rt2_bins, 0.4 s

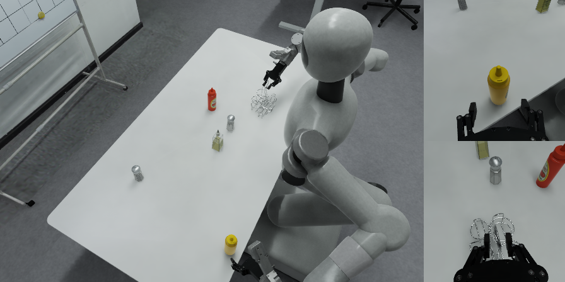R 304 -337 155, 25 73 -64, 95 -32 1, 25. L 47 483 137, 74 -36 -56, -44 -90 0, 71. Camera 3 788 1232, 28 -51 -81, -87 -49 0

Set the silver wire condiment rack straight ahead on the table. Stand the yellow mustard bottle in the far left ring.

0 128 129 128 129 128 129 237 147 115 113 128 128 128 0
